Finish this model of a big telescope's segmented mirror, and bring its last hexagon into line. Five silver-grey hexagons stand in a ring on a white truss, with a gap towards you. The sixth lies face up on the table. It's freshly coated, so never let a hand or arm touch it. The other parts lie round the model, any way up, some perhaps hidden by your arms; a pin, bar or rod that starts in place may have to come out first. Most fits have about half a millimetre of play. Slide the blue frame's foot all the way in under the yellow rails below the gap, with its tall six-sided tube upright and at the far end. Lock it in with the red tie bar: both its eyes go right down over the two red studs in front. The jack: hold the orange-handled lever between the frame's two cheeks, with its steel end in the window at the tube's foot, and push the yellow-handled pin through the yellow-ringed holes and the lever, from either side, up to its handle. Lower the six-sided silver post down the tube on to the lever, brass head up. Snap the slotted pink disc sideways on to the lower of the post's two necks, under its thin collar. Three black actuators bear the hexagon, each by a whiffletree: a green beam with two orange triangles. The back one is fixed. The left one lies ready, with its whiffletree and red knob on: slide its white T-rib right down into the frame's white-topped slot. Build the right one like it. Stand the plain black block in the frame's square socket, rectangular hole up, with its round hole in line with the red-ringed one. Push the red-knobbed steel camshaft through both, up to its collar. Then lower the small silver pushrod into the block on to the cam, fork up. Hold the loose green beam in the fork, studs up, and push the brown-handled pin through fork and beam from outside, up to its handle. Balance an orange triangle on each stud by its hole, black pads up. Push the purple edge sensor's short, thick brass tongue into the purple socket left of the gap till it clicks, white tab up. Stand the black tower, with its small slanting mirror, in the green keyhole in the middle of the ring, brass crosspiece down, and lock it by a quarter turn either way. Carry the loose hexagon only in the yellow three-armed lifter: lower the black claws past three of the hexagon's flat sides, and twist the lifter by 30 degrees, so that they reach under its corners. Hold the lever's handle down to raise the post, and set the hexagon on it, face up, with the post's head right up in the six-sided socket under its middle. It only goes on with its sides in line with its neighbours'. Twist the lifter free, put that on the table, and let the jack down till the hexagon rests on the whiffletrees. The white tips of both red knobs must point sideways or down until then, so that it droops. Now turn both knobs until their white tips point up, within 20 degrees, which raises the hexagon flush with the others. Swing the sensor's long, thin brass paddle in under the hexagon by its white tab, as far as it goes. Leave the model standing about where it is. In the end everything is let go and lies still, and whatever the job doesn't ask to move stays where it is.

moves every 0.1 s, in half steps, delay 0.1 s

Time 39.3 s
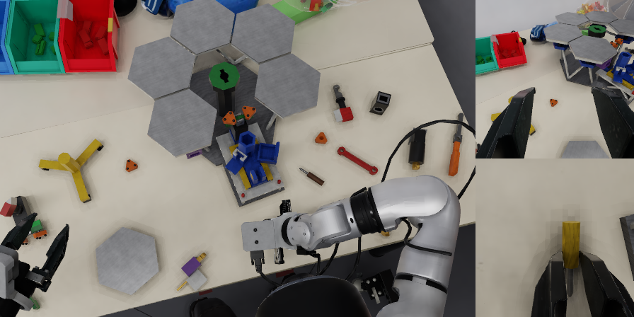C572 R511732288453587511491482598013e568667284 L438669278530526592595497469046e445679211

R501504496
R501502496
R501502496
R501502496
hold
hold
hold
R500500500
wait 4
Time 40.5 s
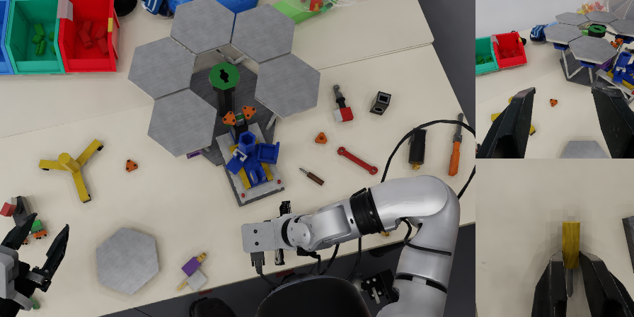C572 R511732288453588511490482598013e568667284 L438669278530526592595497469046e445679211

R500500502502500500514
R500500502502500500510
R500500502502500500507
hold
hold
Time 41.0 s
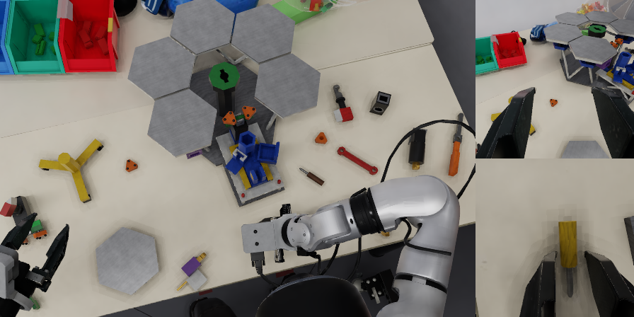C572 R512732287453588511490483598022e568667284 L438669278530526592595497469046e445679211

hold
R509482498
R517464496
R531456499498504500500
R539462501494508499500
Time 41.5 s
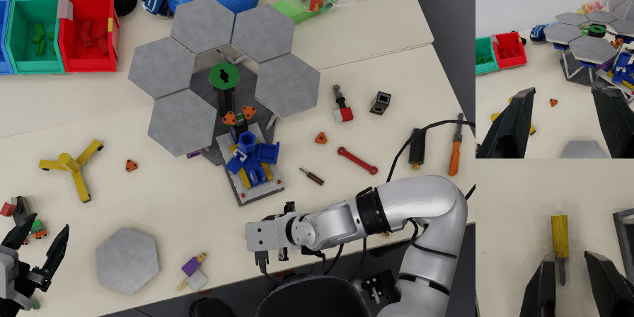C572 R514727289453587513491480598022e571664282 L438669278530526592595497469046e445679211

R554478515490516498507
R562490525489522495507
R557496528489522495500
R558498531489522495500
R565498538491524496500
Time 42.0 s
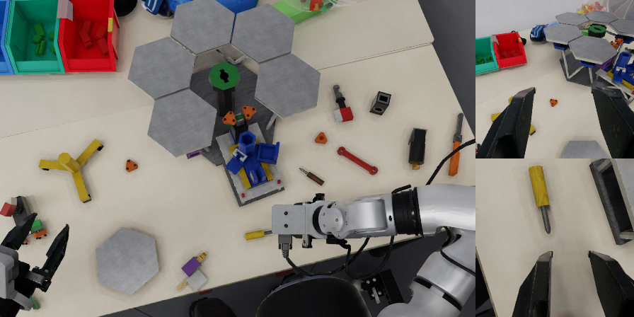C572 R528724293458590513505488599029e581658277 L438669278530526592595497469046e445679211

R563498538491524496500
R565500536491524494500
R567500539489526493500
R565498538491526494500
R566498541491526496500
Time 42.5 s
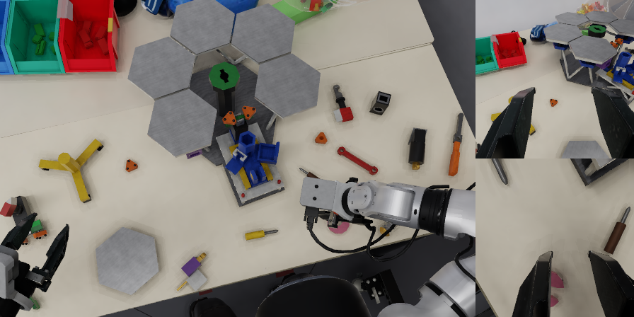C572 R544724301465593514524494597029e587656271 L438669278530526592595497469046e445679211

R570496542491526496500
R568496541493526494500
R568496541493526494500
R570496542491526494500
R568496541493526494500
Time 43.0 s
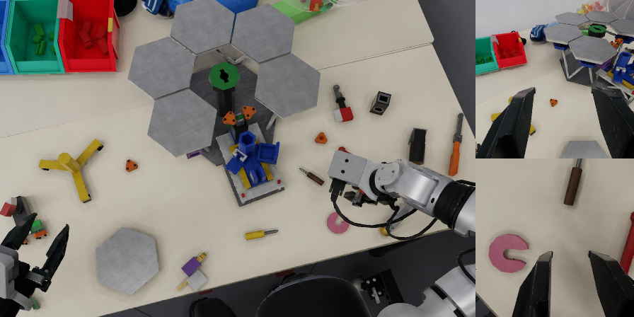C572 R559724308471595513541499591029e589655269 L438669278530526592595497469046e445679211

R546496530497518497500e505510497
R537496524497516497500e504510499
R535492525499514498500
R532486530500514498500
R528492521499512498500
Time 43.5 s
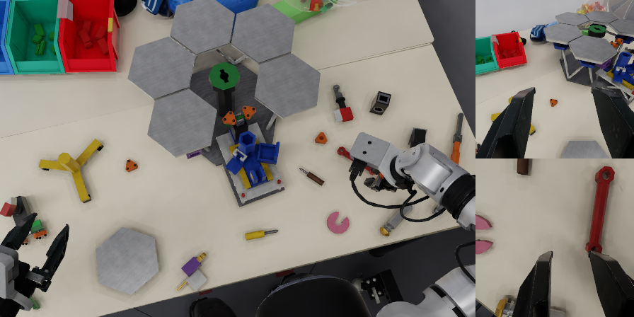C572 R568724312476596513552502586029e590656269 L438669278530526592595497469046e445679211

R522494518499510498500
R521494515500508500500
R519496513500508500500
R519496513500508500500
R522498512499508498500
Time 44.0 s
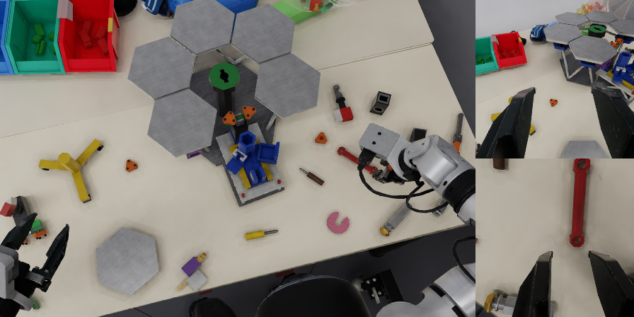C572 R572723315477597513557502582029e589657269 L438669278530526592595497469046e445679211

R516498510499506498500
R513498507
R507496506
R505496505
R505496505
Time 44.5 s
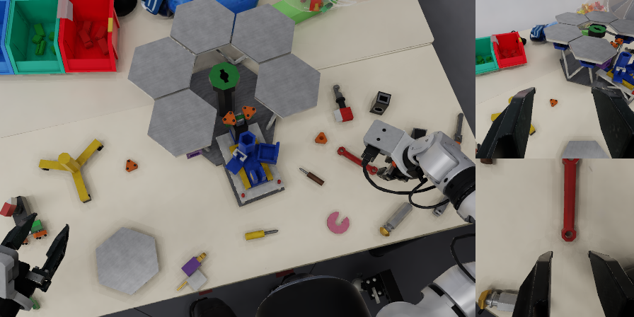C572 R574723315478597512558502582029e589657270 L438669278530526592595497469046e445679211

R505496503
R503498503
hold
hold
hold
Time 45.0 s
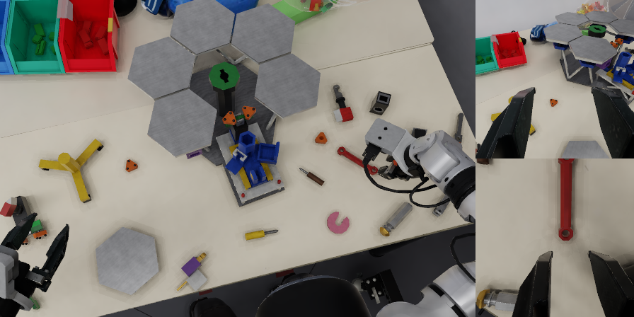C572 R574723316479597513558502581029e589657270 L438669278530526592595497469046e445679211

hold
R498516501
R495530503
R493536502500500502500
R493522502
R493518502
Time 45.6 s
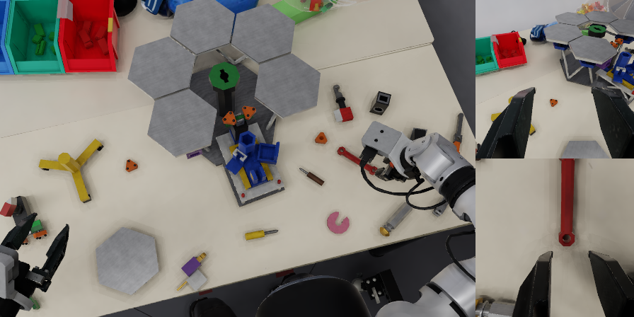C572 R574728317479597513558502582029e588659271 L438669278530526592595497469046e445679211

R494518501
R494520501
R496516501
R496516501
R494518501
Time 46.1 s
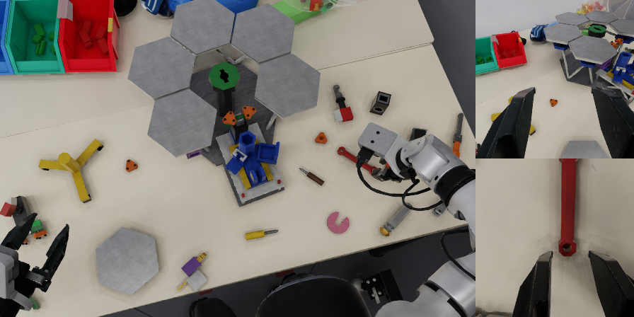C572 R573731317479597513558502582029e587661272 L438669278530526592595497469046e445679211

R494518501
R496512499500502502471
R499506498500502502471
R497504497500502502485
R499504498500500502486
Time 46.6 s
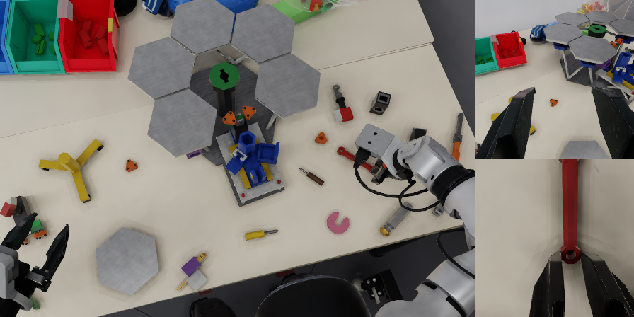C572 R572733318478597513558502582014e587662273 L438669278530526592595497469046e445679211

R499504496498500501486
R499504496498500501486
R501504496
R501504496
R501504496
R499504496
R501504496
R499504496
R499504496
R499504496
R498482493
R496460491
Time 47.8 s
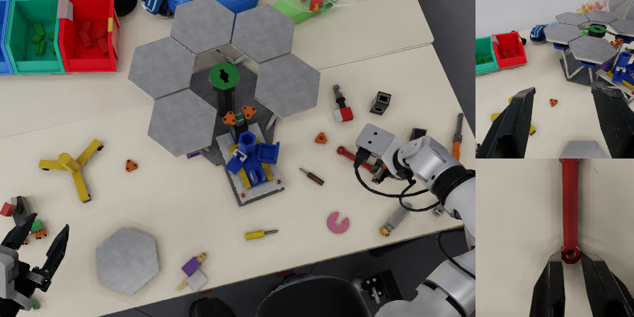C572 R573732317478597513558502581014e587661272 L438669278530526592595497469046e445679211

R476454473500486500490
R459460455500472500490
R462476462502474500490
R457478467502470500490
R447476464504466499490
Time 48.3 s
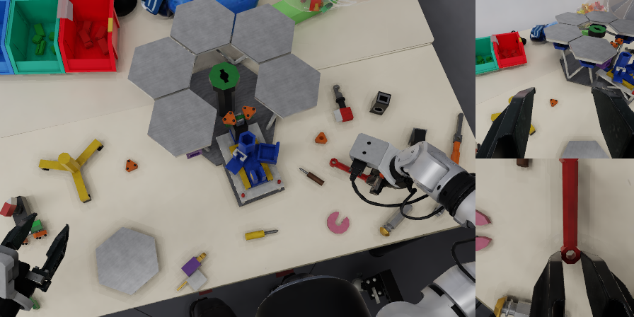C572 R565725309476597507544504589014e589656270 L438669278530526592595497469046e445679211

R459478476504472499490
R456480477504470499490
R447476479504466499490
R430474477504458501490
R427476480502456500490
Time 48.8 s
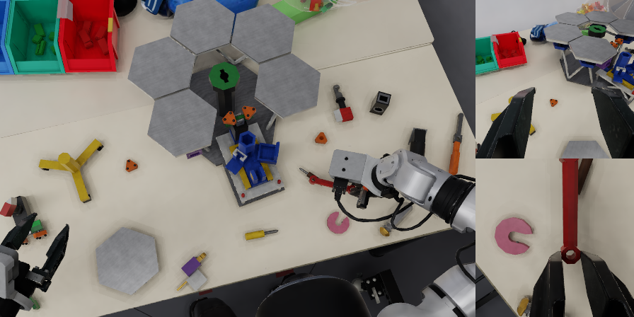C572 R553721304474597502523504597014e587655271 L438669278530526592595497469046e445679211

R426478492504458501490
R425478502504458499490
R423480512504458499490
R426480523506460499490
R450484521506474501490e466510523
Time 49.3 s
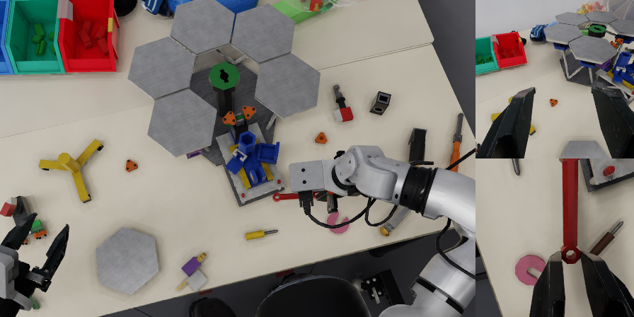C572 R535718304475597493491504599014e578655278 L438669278530526592595497469046e445679211

R459486523506480501490e471510518
R458484527505480503490
R454484528505478503490
R472484524506486501490
R477488519506488501490
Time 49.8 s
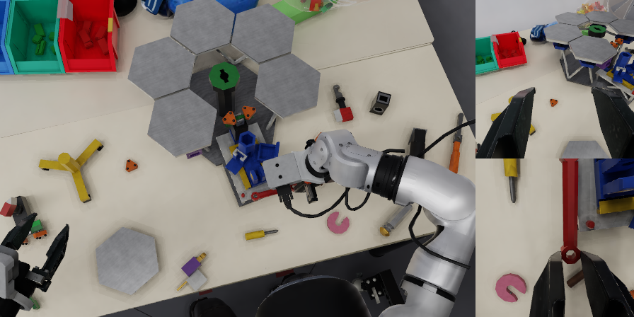C572 R526717307476596490477505597014e571657282 L438669278530526592595497469046e445679211

R477488517506490501490
R475490517506490501490
R482488514506492501490
R486494513506492501490
R486498513506494501490
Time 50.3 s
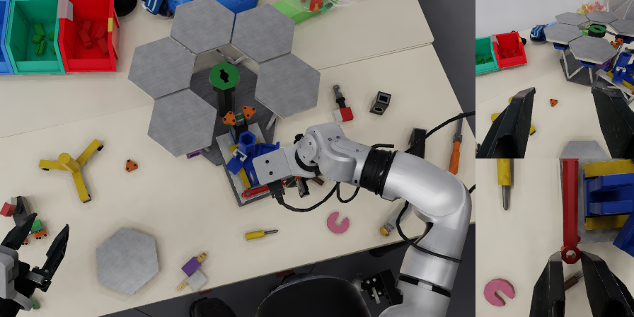C572 R523717309476597489472504596014e567658284 L438669278530526592595497469046e445679211

R486502513504494501490
R487504511504494501490
R491500510504494501490
R494496507
R497494505
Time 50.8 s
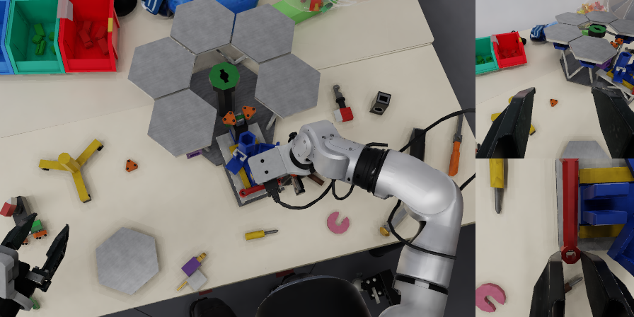C572 R521719310476596489470504595014e565659284 L438669278530526592595497469046e445679211

R495492505
R495492505
R495492505
R495492503
R495494503
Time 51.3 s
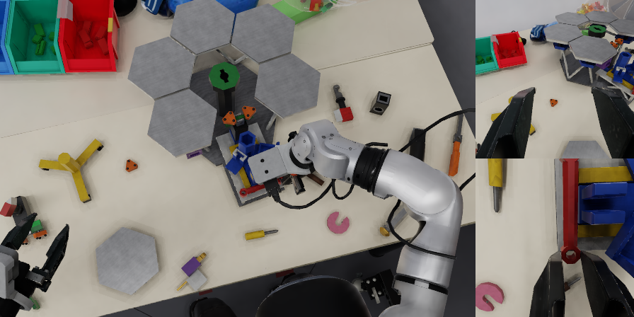C572 R521719311476597489469503595014e565659284 L438669278530526592595497469046e445679211

R498496501
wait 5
R500502498
R503506497498500500490
R503508497
R502510499
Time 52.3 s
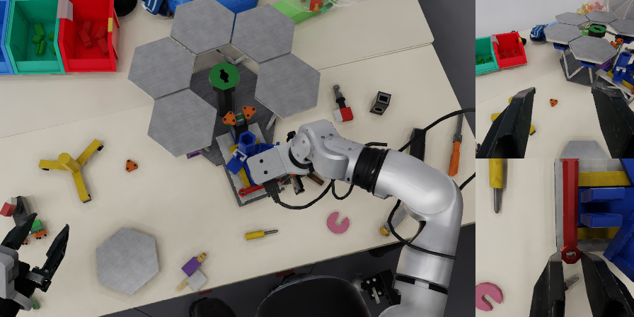C572 R520719310476597489468503595014e565659285 L438669278530526592595497469046e445679211

R502512500
R502512500
R502516500
R502518500
R502520499
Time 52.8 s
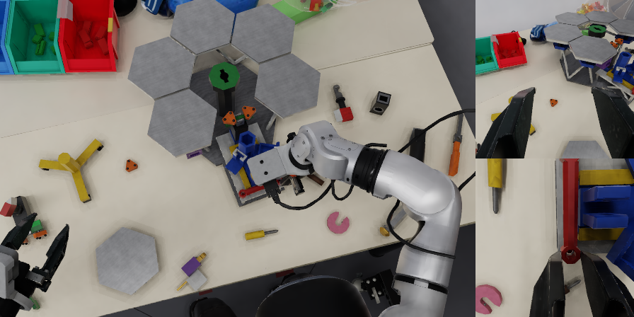C572 R520721310476596489468503595014e565660285 L438669278530526592595497469046e445679211

R502518499
R502518499
R502518499
R502514499
R502510499
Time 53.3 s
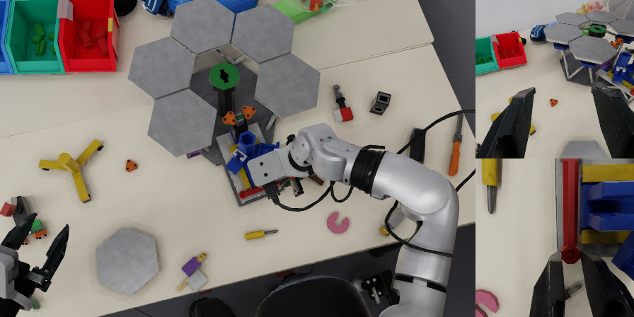C572 R521723310476596489468503595014e565661285 L438669278530526592595497469046e445679211

R502510499
R500500500
hold
hold
hold
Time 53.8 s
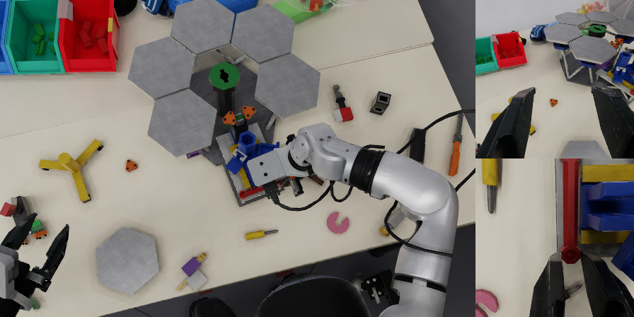C572 R521723310476596489468503595014e565661285 L438669278530526592595497469046e445679211

hold
R500500500500500500514
R500500500500500502506
hold
hold
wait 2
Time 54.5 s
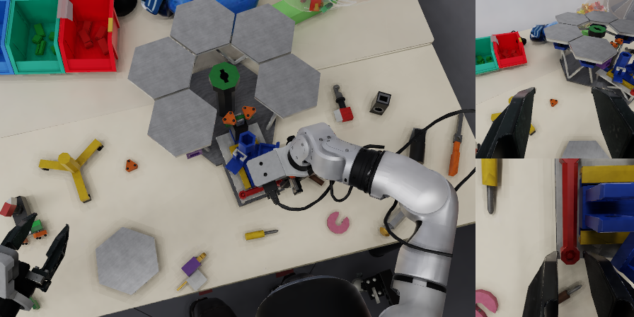C572 R521722311476596489468503595020e566660284 L438669278530526592595497469046e445679211

hold
R508480502
R513458505
R530454505503494497500
R542462504503488495500
R564480507509482490500
R576492510512478486500
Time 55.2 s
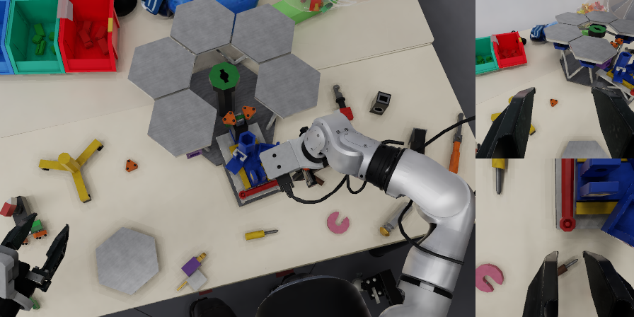C572 R529715313478597491465501594020e570657282 L438669278530526592595497469046e445679211

R580500511514474485500
R550500506509482490500
R550502506509482490500
R562504507509480488500
R582504512512476486500
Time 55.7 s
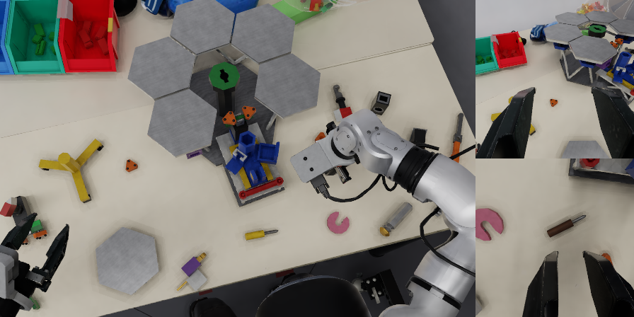C572 R543713316486599497453496588020e578655278 L438669278530526592595497469046e445679211

R554504505507480489500
R556504507509482488500
R566506510512480486500
R581508514514478485500
R581510514512474484500
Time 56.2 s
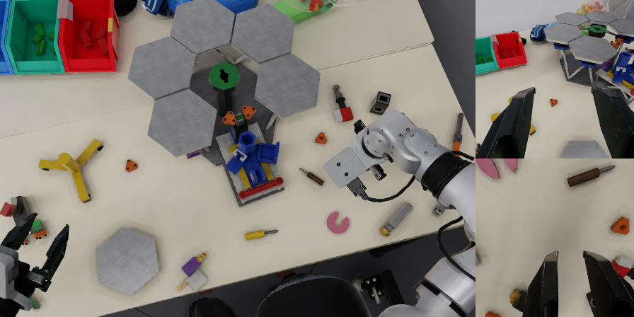C572 R559714318496600505438493578020e584654273 L438669278530526592595497469046e445679211

R583510514512474484500
R580510511512474484500
R582510512514474485500
R584512510514474485500
R580512509512476484500
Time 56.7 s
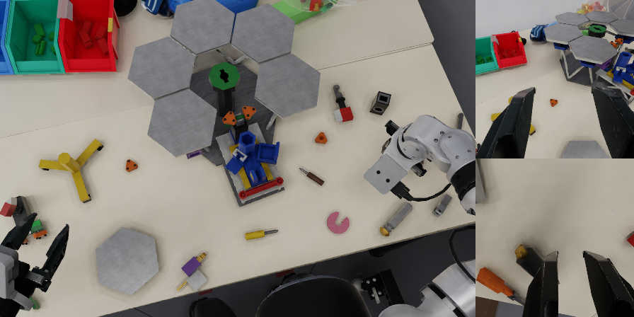C572 R574714322503599516425492566020e588655270 L438669278530526592595497469046e445679211

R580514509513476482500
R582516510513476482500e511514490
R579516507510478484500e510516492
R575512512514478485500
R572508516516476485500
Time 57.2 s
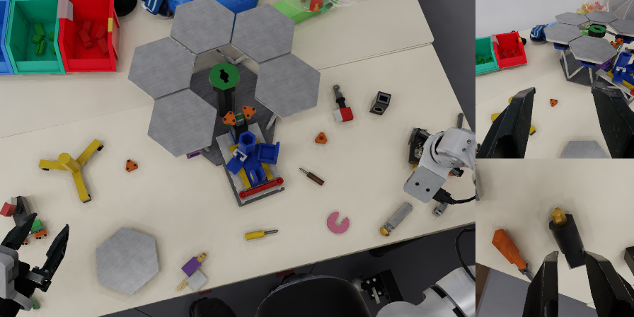C572 R588717323509596527414494550020e590657268 L438669278530526592595497469046e445679211

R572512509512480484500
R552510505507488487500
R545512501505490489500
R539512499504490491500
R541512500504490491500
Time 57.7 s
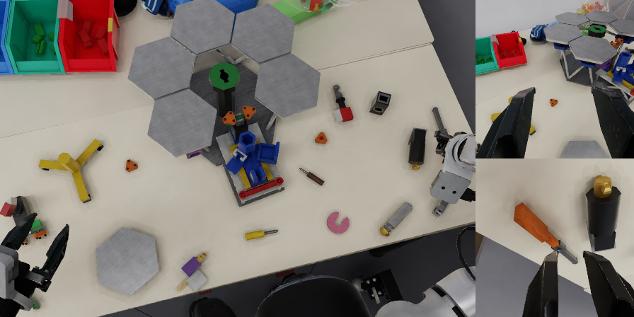C572 R599719326512592537408497538020e591658267 L438669278530526592595497469046e445679211

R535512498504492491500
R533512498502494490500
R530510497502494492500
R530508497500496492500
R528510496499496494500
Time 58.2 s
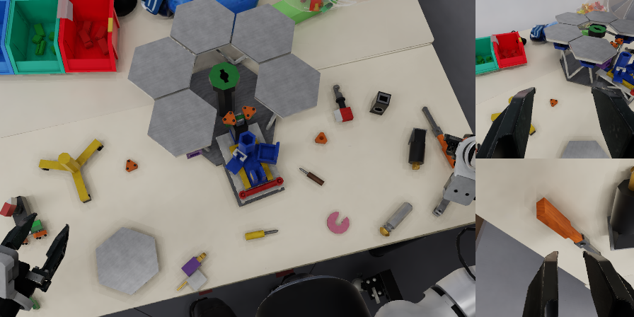C572 R603720326512591540406498533020e591659267 L438669278530526592595497469046e445679211

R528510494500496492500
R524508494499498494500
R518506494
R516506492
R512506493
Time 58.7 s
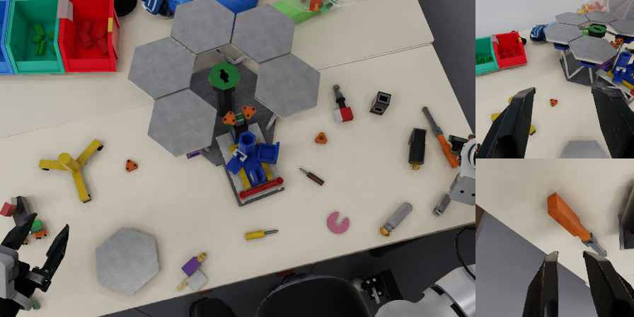C572 R605720327513590542405499531020e591659268 L438669278530526592595497469046e445679211

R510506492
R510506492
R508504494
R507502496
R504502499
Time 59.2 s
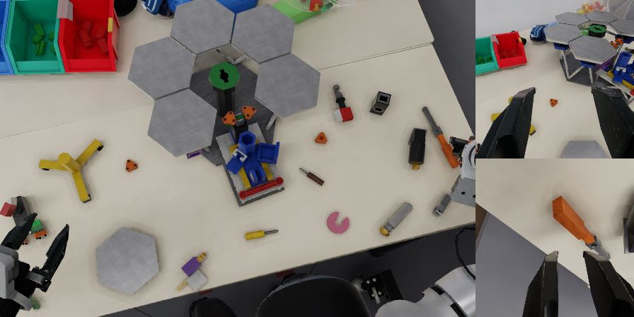C572 R606721326514590541405500531020e591660268 L438669278530526592595497469046e445679211

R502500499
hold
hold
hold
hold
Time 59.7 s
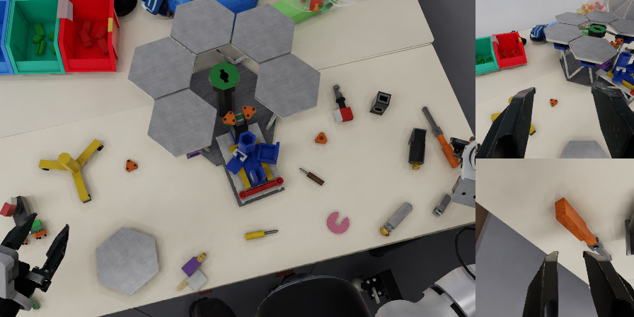C572 R606721326514590541405501531020e591660267 L438669278530526592595497469046e445679211

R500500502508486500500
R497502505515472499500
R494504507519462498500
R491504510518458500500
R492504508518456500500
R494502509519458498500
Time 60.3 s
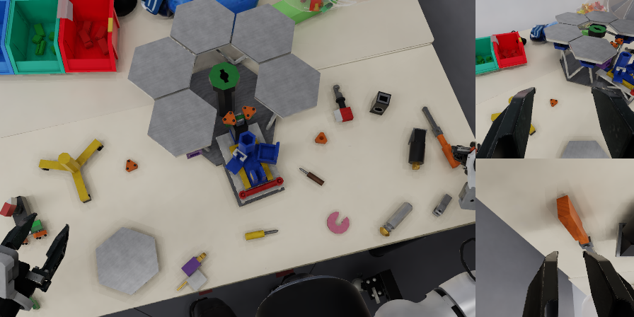C572 R604722326502585553400498507020e593660264 L438669278530526592595497469046e445679211

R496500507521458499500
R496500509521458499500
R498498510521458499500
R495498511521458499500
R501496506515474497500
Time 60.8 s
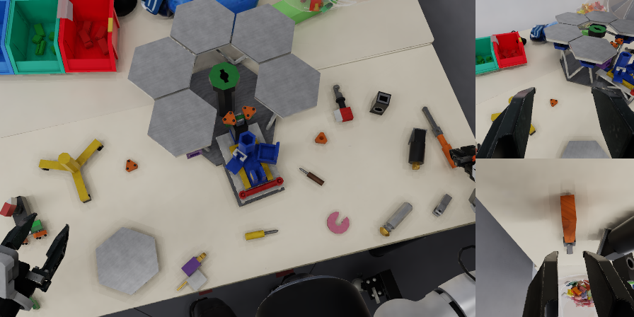C572 R602723325482576563404499473020e594664264 L438669278530526592595497469046e445679211

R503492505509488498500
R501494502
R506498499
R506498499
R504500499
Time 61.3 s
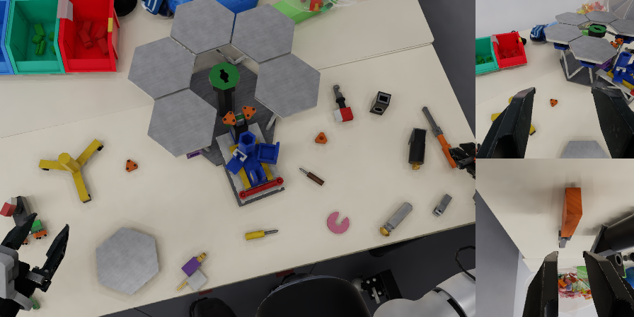C572 R602722326480574564405500470020e594666264 L438669278530526592595497469046e445679211

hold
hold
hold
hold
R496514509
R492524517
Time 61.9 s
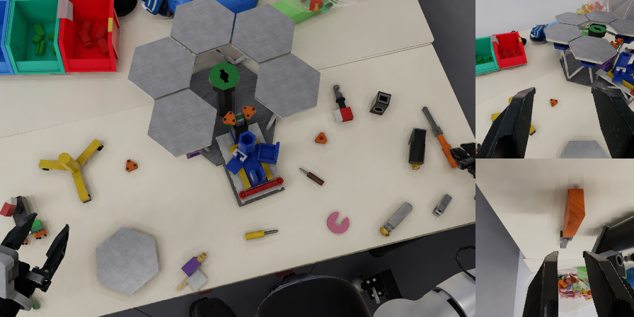C572 R601724326479575563405500469020e593667265 L438669278530526592595497469046e445679211

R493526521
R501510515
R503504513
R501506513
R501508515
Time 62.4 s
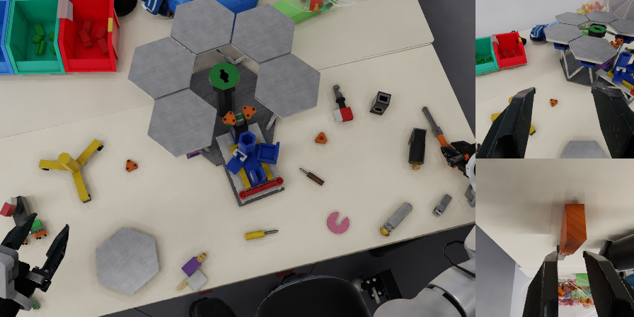C572 R600728329480575563405500469020e591672268 L438669278530526592595497469046e445679211

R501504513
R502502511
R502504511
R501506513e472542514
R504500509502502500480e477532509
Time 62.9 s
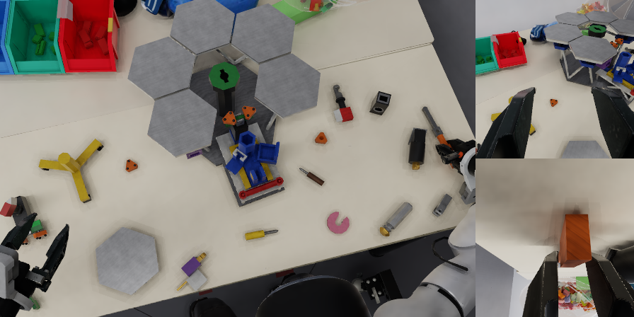C572 R599731331479575563405500468020e587678270 L438669278530526592595497469046e445679211

R509492506502504500480
R507494504500502500491
R503496503500500500491
R503496503500500500491
R503496503
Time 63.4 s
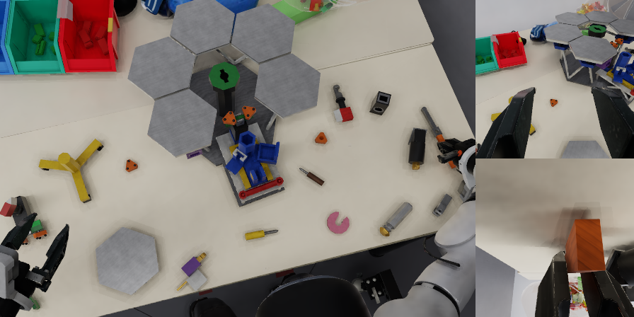C572 R599731331480575563405500470010e585681271 L438669278530526592595497469046e445679211

R503496503
R503496503
R501498502
hold
hold
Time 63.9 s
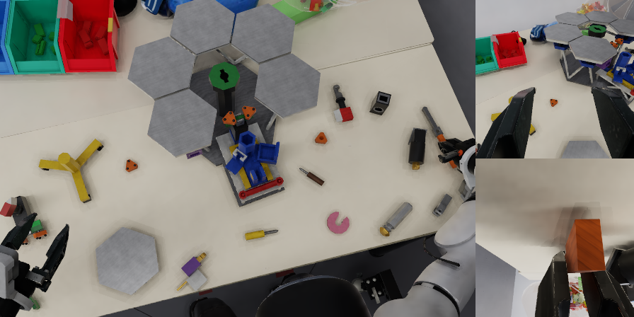C572 R600730332480575563405500470010e585681271 L438669278530526592595497469046e445679211

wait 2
R501480502
R500478500
R500464498
R500478492e537432482
R494490492e531444483
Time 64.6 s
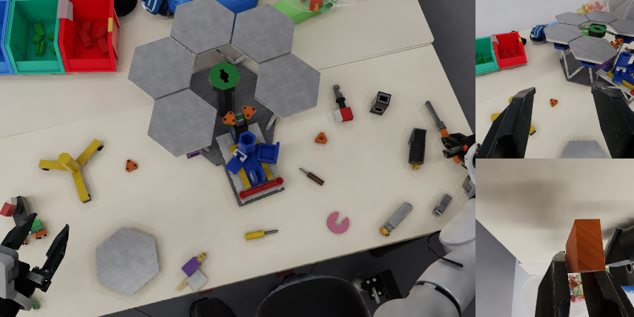C572 R602723333480573565404500471010e586677271 L438669278530526592595497469046e445679211

R482516489
R486512499
R496504501
R496502499
hold
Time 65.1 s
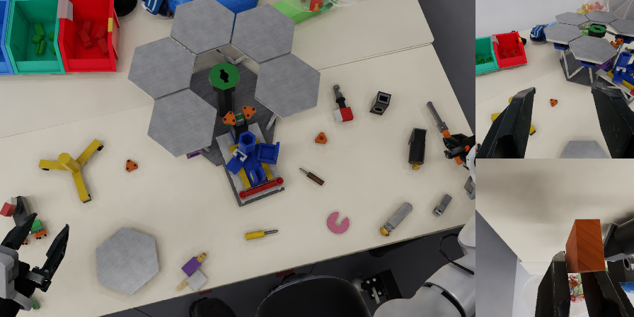C572 R600724332479575563405499470010e589672270 L438669278530526592595497469046e445679211

hold
hold
hold
R499498504504502501491e502498499
R490492514510508509491e505498495
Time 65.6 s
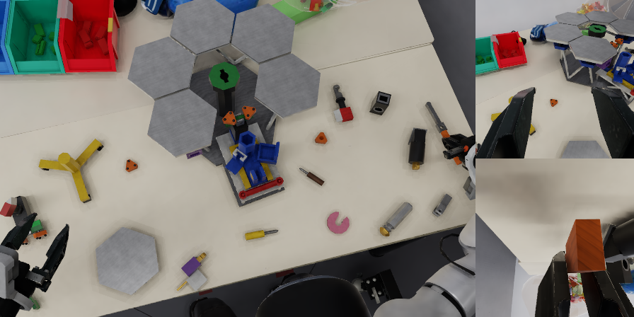C572 R599725332479575563405499470010e590671269 L438669278530526592595497469046e445679211

R479480528522516520491e508496492
R471464542532524530491e512492486
R462442555542532539491e514488483
R461422560545538544491e515486481
R461402560546542548491e517482480
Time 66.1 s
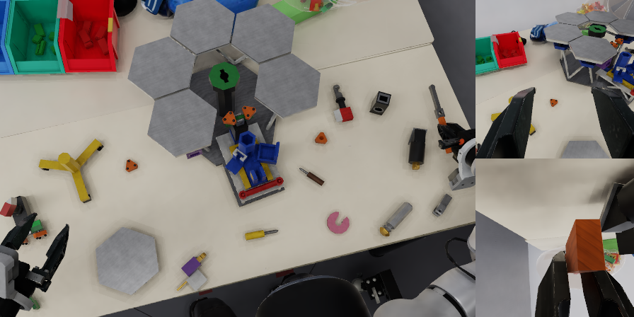C572 R596716340482555581402486487010e592670266 L438669278530526592595497469046e445679211

R460392554543540552491e515482481
R462384546541538551491e513480482
R465388535533534549491e510480484
R468400523526528543491e510482486
R471418516518520535491e507486489
